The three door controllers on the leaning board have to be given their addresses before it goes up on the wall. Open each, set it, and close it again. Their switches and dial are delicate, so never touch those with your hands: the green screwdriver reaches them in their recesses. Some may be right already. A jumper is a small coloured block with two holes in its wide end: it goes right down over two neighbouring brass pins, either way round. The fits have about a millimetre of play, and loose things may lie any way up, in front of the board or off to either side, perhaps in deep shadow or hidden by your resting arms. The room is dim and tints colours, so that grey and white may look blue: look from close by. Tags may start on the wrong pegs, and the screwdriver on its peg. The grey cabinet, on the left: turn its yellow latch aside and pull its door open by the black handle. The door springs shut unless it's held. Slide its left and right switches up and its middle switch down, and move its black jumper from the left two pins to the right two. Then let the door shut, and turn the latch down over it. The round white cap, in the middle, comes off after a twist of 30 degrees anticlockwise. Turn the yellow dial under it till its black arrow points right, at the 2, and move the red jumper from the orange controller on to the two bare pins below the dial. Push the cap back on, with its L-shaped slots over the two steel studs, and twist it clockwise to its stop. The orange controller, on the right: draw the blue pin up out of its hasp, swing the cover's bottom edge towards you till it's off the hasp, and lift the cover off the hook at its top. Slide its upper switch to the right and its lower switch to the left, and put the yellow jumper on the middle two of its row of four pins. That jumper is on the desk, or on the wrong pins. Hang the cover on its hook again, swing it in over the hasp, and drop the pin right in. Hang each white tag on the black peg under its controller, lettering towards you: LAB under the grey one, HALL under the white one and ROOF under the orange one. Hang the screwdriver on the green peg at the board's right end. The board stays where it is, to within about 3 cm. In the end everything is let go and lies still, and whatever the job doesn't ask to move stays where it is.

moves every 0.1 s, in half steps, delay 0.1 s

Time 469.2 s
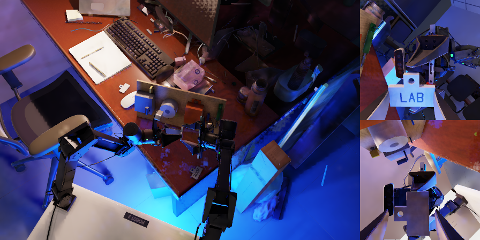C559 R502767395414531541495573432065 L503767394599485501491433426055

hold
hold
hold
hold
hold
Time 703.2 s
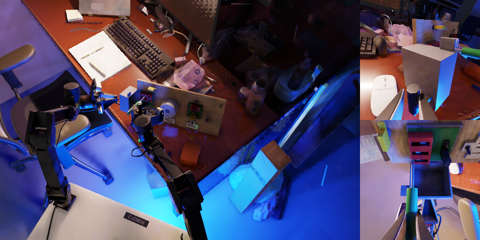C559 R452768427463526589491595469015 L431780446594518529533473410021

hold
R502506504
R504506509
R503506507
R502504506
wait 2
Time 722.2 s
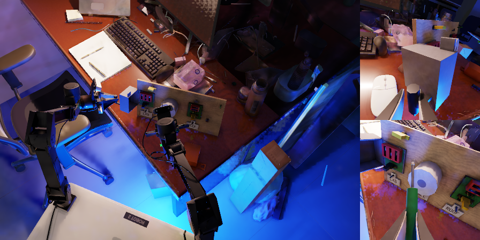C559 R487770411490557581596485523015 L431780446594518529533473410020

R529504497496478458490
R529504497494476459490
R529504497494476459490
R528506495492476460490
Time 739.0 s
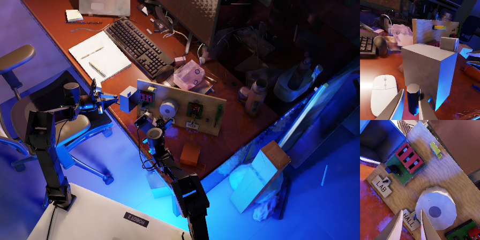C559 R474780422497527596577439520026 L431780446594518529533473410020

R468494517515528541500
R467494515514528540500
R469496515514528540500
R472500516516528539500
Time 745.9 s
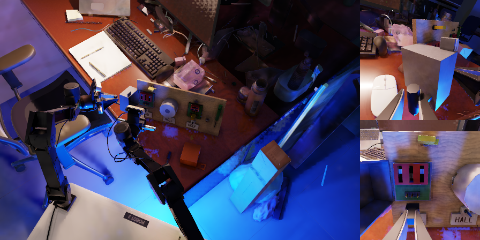C559 R460786433528522594596499472011 L431780446594518529533473410020

R505504513
R503502507
hold
hold
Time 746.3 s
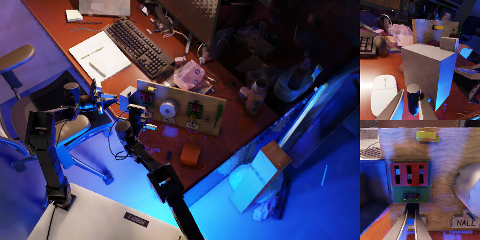C559 R461786435528522594596499472012 L431780446594518529533473410020

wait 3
R501498502
R502500506501502497490
R502500506
R503502503
R504498500
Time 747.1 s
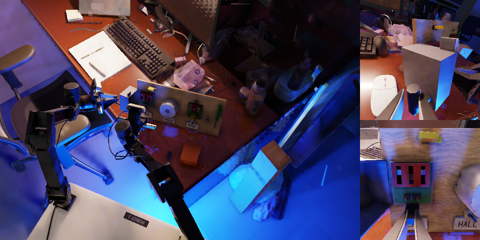C559 R460786436528522594596498472011 L431780446594518529533473410020

R504498500
R504500500
R504500500
R504500500
R504500500
R504500500
R504498500
R504498500
R504498500
hold
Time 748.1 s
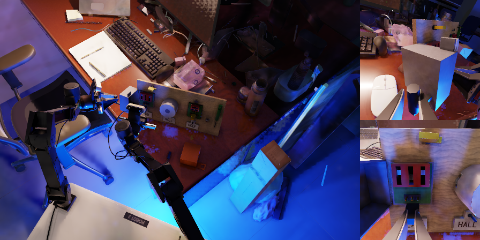C559 R460786436528521594596498472011 L431780446594518529533473410020

R503500503
R503500507
R505502507
R505502502
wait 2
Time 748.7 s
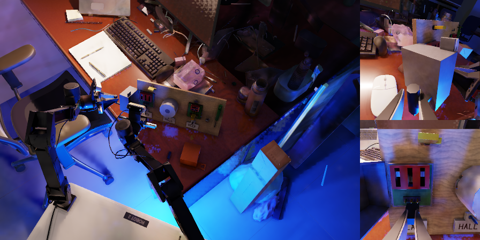C559 R461787437529521593596498471011 L431780446594518529533473410020

hold
R503502501
R502502504
R502502506
R502502506
R502500506
R502502506
R503504507
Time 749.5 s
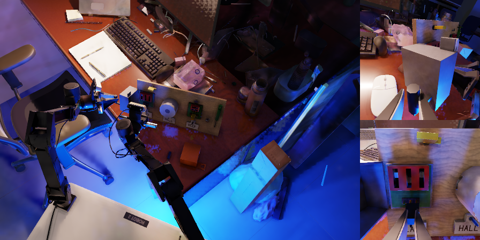C559 R462787438529521593596498471011 L431780446594518529533473410020

R502504510
R501504513
R502506514
R501506508
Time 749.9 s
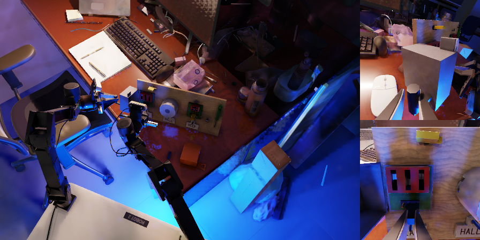C559 R462787440529521593596498470011 L431780446594518529533473410020

R499504503
hold
hold
R500502504
R500504506
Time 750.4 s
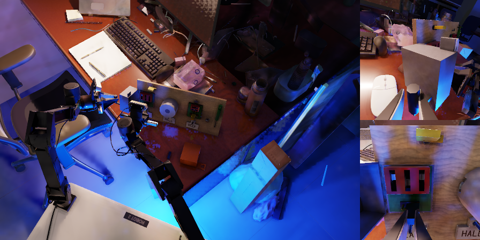C559 R462788440529521593596498471011 L431780446594518529533473410020

R500504504
hold
hold
hold
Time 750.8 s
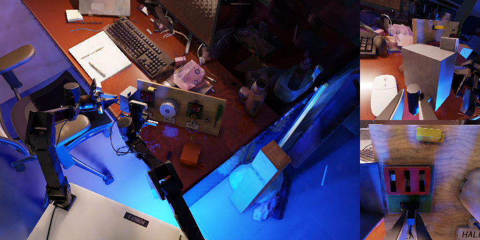C559 R462788440529521593595498470011 L431780446594518529533473410020

R501502502498498501514
R501502502500498500512
R499502503500498500509
R500498500
hold
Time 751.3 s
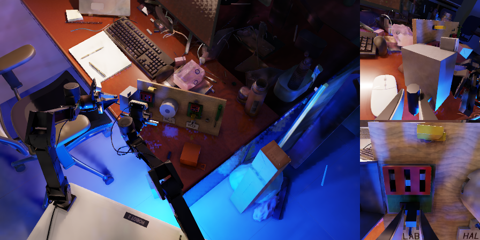C559 R462788441528522593596498472022 L431780446594518529533473410020

R499496498
R499496498
R499496498
R495490478498500501500
R493484457
R504480451489500505540
R520480455484502509540
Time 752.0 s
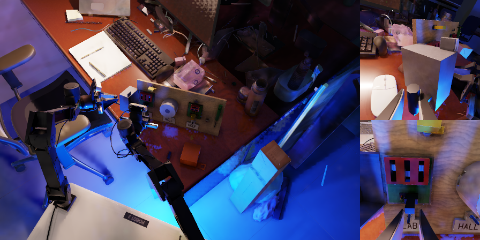C559 R462788435527525593596496473036 L431780446594518529533473410020

R543494457472502511540
R550506454464502513532
R555510449460502514520
R554510448458502513508
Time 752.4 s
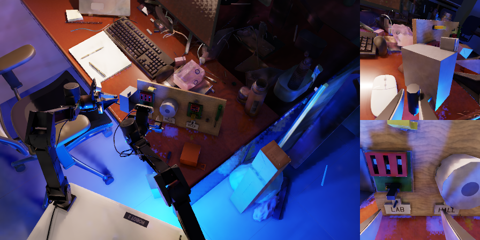C559 R470787427526545585596497473086 L431780446594518529533473410020

R553512446458500513500
R553512446458500513500
R553510446460500512500
R555510443460502512500
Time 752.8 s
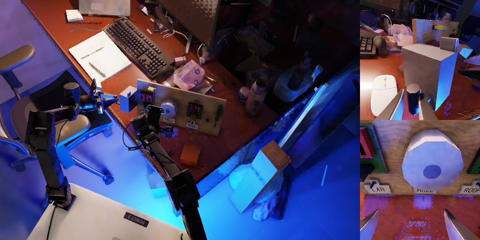C559 R481790418521568570596497473087 L431780446594518529533473410020

R553506444460502512500
R553504444460500512500
R553506444458500513500
R552506442457500511500
